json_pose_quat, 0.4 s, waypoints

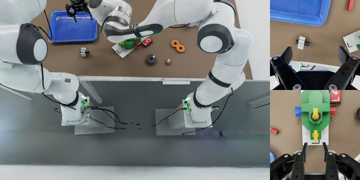R 329 111 141, 17 -18 -97, -73 -68 0, 36. L 407 310 191, -25 -5 -97, 21 -98 0, 89. Camera -281 14 1001, 31 -1 -95, 1 -100 1
{"right": {"position": [0.329, 0.111, 0.141], "rotation": [0.050, 0.909, -0.397, 0.117], "gripper": 0.036}, "left": {"position": [0.407, 0.310, 0.191], "rotation": [0.012, 0.986, 0.107, -0.127], "gripper": 0.089}}

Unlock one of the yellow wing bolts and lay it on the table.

{"right": {"position": [0.335, 0.101, 0.100], "rotation": [0.051, 0.909, -0.396, 0.120]}, "left": {"position": [0.406, 0.307, 0.190], "rotation": [0.017, 0.986, 0.108, -0.130], "gripper": 0.088}}
